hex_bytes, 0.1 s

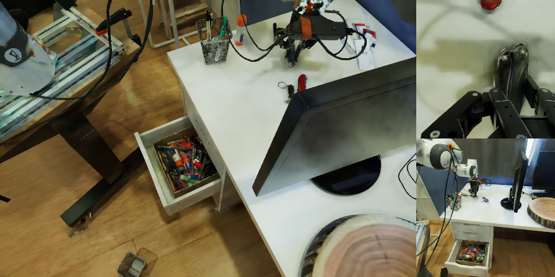R 270 640 644, 0 100 0, -100 0 3, 31. Camera 662, 0 89 46, 100 0 0

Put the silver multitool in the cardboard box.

8078018028008008007FC
